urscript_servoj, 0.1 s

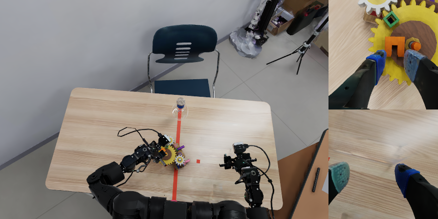R joints -13 43 5 101 41 9 -46, 299 -251 151, 62 16 -77, 24 -97 0, 50. L joints -34 -42 63 93 -50 0 48, 298 83 107, 33 -34 -88, -70 -71 1, 21. Camera -28 50 1249, 44 3 -90, 9 -100 1
servoj([-0.2348, 0.7495, 0.0836, 1.7640, 0.7242, 0.1639, -0.8053]) # right
rq_move(120) # right
servoj([-0.5971, -0.7313, 1.0970, 1.6262, -0.8640, 0.0064, 0.8436]) # left
rq_move(197) # left

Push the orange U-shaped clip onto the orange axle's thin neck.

rq_move(118) # right
servoj([-0.6119, -0.7423, 1.0877, 1.6133, -0.8637, 0.0129, 0.8484]) # left
rq_move(255) # left
